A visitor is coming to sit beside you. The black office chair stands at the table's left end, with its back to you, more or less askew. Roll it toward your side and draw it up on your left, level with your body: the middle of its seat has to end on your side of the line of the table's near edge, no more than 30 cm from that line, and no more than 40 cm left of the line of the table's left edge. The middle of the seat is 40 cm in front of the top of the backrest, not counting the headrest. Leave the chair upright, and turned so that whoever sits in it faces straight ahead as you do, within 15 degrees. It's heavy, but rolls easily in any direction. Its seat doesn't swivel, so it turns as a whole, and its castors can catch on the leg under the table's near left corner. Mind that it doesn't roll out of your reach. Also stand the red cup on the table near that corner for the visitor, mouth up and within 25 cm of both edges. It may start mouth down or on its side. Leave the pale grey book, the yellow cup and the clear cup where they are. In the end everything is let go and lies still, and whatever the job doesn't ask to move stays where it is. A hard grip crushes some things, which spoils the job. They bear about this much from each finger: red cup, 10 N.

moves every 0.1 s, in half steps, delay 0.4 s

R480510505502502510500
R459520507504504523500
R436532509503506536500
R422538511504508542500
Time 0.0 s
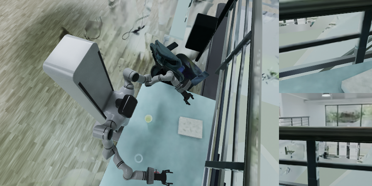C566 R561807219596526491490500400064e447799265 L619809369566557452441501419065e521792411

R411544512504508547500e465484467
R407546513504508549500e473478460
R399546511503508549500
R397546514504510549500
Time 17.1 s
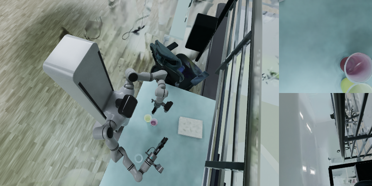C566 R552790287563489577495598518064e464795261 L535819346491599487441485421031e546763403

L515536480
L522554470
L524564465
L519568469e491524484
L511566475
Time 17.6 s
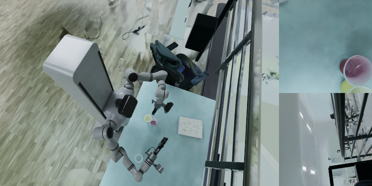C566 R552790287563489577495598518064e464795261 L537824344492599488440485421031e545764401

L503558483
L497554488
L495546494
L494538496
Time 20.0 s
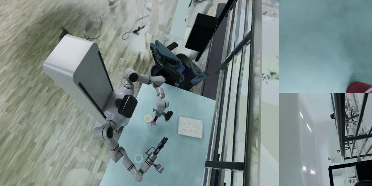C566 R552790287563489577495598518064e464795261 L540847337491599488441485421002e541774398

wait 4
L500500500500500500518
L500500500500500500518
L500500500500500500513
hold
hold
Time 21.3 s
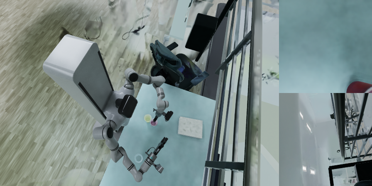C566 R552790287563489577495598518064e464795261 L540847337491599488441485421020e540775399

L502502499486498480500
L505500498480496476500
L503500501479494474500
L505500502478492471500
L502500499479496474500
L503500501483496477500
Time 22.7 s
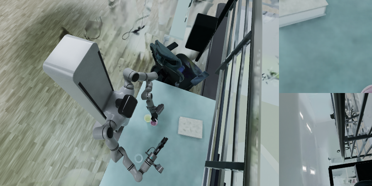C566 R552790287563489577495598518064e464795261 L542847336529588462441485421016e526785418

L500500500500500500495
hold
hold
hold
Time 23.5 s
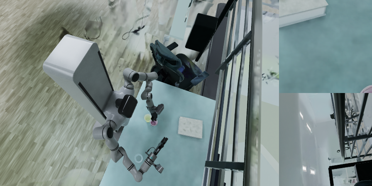C566 R552790287563489577495598518064e464795261 L542847336529588462441485421003e526785417

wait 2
L505498496
L508498494
L516494493
L521490493
L524486496
L524486500
L521488502
L515490504
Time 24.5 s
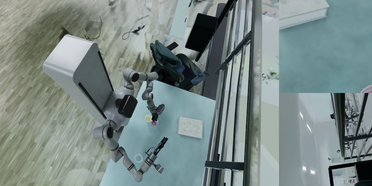C566 R552790287563489577495598518064e464795261 L545846335528588462441485421003e527784417

L507494501
L502496499
L500498496
L500498496
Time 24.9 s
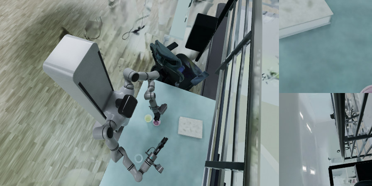C566 R552790287563489577495598518064e464795261 L549844336529588463441486421003e530782417

hold
hold
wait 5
L506496517
L514494535
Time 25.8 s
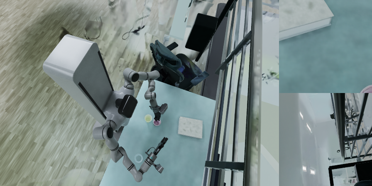C566 R552790287563489577495598518064e464795261 L549843336528588462440485421003e529780420

L523492560
L526492572
L525494585
L520496592
L513500597501500502500
L509502601
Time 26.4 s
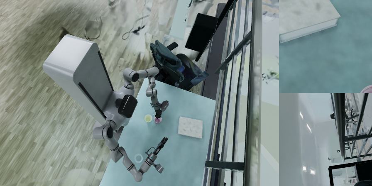C566 R552790287563489577495598518064e464795261 L553841347528588461440485422003e526775431

L501502605e425446571
L493504606503498501500e421444562
L480504601
L475504604
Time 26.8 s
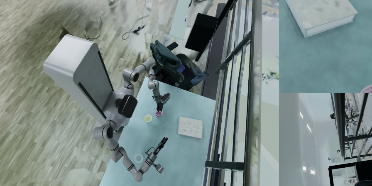C566 R552790287563489577495598518064e464795261 L555841362527588460438484423003e517765445

L469502602
L467502603503498501500
L467502601
L465504602
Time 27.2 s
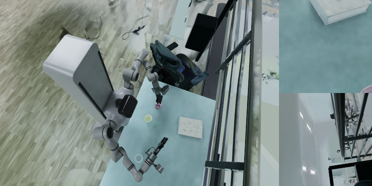C566 R552790287563489577495598518064e464795261 L553840382527588460437485423003e503752455

L465506597500494504500
L467506587500492504500e426502501
L467514568498492505500e434522499
L465522553498496505500
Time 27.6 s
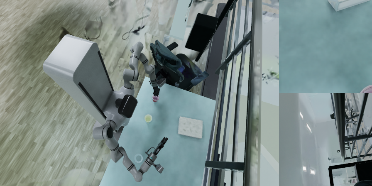C566 R552790287563489577495598518064e464795261 L546841401527588461435487425003e491738459

L476522535
L483522521
L490518507
L495514502
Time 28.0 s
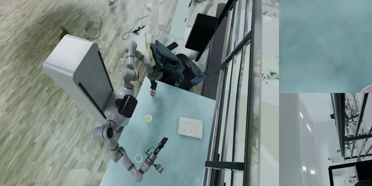C566 R552790287563489577495598518064e464795261 L541843417527588462437486424003e480737459

L497506499500500500521
L498502501500500500521
L497502499500500500515
L496502500
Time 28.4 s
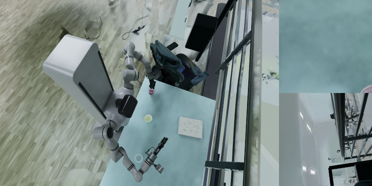C566 R552790287563489577495598518064e464795261 L540846419527588461438485423006e477740459

L496502502
L496502500
hold
hold
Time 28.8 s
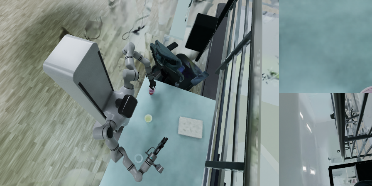C566 R552790287563489577495598518064e464795261 L540847419528588461438485423024e477741459

hold
hold
hold
L495478509
L489456518
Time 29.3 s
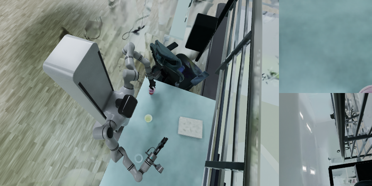C566 R552790287563489577495598518064e464795261 L539846419527588461438485423024e475738458

L493432523504502500500
L498418519509502500500
L519406509518504501500
L531402501524508500500
L552396494530512498500e550394464
L555400490530510499500e550410460
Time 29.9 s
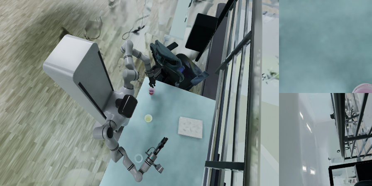C566 R552790287563489577495598518064e464795261 L539833422528589463437488423024e475729457

L568412489532514499495
L575424492533512500495
L596436494534512498494
L609444492534514498494
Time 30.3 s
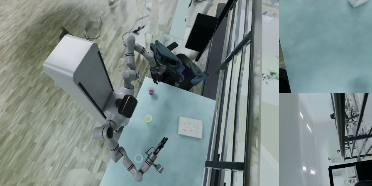C566 R552790287563489577495598518064e464795261 L551811421529593479434504425024e484709450

L615448487534514498494
L617450487536512497494
L611458498534508498495
L605466509531502497495
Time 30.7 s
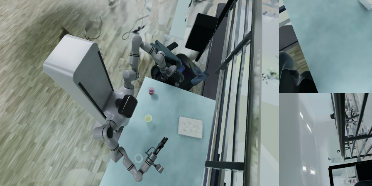C566 R552790287563489577495598518064e464795261 L570797420530595499429521433017e501697438

L587486542527486497495
L576498562524476494495
L562514593521464493495
L557522606516456491500
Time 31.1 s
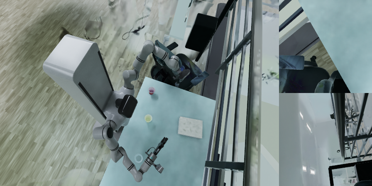C566 R552790287563489577495598518064e464795261 L594787421534592520428539443009e519692420

L549526607514456492500
L543526599514460492500
L529524573511470495507
L517522547506480499500
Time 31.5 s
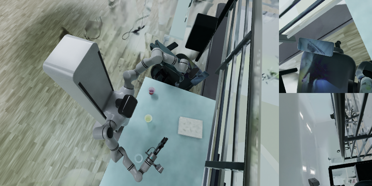C566 R552790287563489577495598518064e464795261 L611787441532584543450554432000e535701408

L508516518503490501500
L497512503
L498506495
hold
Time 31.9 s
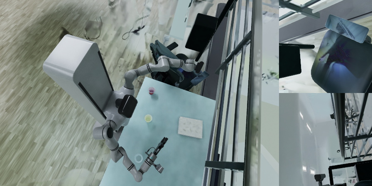C566 R552790287563489577495598518064e464795261 L618790455527580554466560428000e543712405

hold
hold
hold
hold
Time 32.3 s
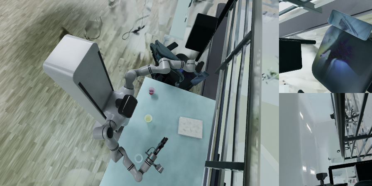C566 R552790287563489577495598518064e464795261 L617791456525580555466560428000e545716405

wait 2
L490502507
L480504514
L467502524
L462502528
L457502531
L454502530
L444502527496500500500
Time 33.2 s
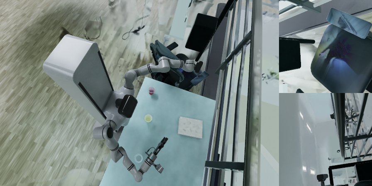C566 R552790287563489577495598518064e464795261 L612793458525580555466560427000e542711407

L424502537495496504500
L402504546495490509500
L399504548494490511500
L399502544493492508500
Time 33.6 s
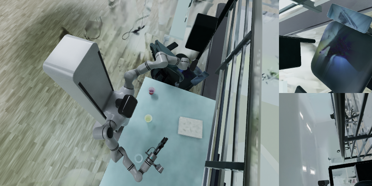C566 R552790287563489577495598518064e464795261 L606793461528581552466559427000e536704411

L402502540491492504500
L399502539489492505500
L396502543490492507500
L392504547492490506500
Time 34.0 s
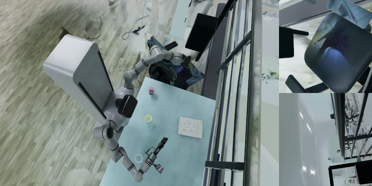C566 R552790287563489577495598518064e464795261 L588794469521584549467554422000e526697419

L388504549494490505500
L389504550495490504500
L392506551497490503500
L394506552499490503500
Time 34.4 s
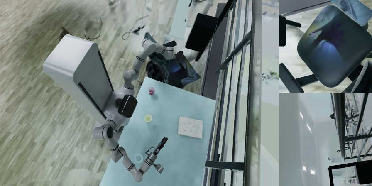C566 R552790287563489577495598518064e464795261 L570794476518588544470547417000e510695432

L395504554499490503500
L388504558499488503500
L383504562502486504500
L383504562502484504500
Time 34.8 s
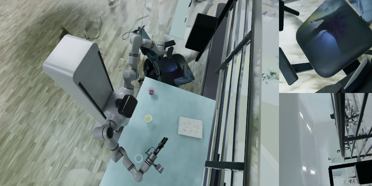C566 R552790287563489577495598518064e464795261 L550794485515589542473545415000e489701445

L387504560502486504500
L393502560504486500500
L397500560505486498500e425536486
L400498561507488497500e426540483
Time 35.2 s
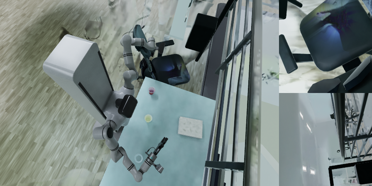C566 R552790287563489577495598518064e464795261 L531794496513589543478545413000e471708448

L398500561509488496500
L397498564514490496500
L396496567514490496500
L396498565514490496500
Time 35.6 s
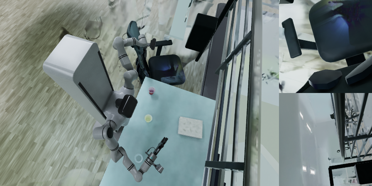C566 R552790287563489577495598518064e464795261 L510794509512587547486549414000e455714444

L399498563515490495500
L407498556514492496500
L411498551511492495500e466548478
L422498546511492495500e472548482
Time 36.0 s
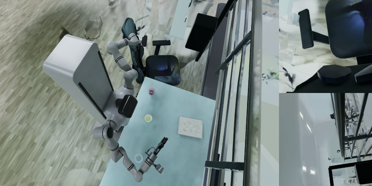C566 R552790287563489577495598518064e464795261 L493793522514582556492557419000e444721439

L429500541511492495500
L441500535509496496500
L449500532506496495500
L462500522505496496500
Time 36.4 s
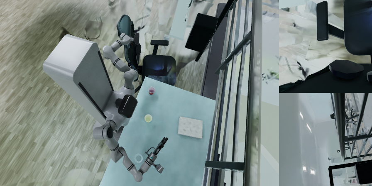C566 R552790287563489577495598518064e464795261 L478792532515576564497565424000e438729435

L472500515504496498500
L484500507
L493500503
L495500502
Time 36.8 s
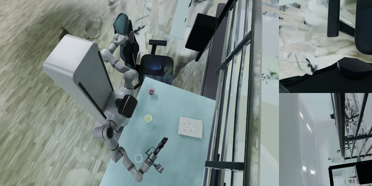C566 R552790287563489577495598518064e464795261 L469792537516572567500568427000e436734434

L495500502
L494500501
L494500501
L496500500
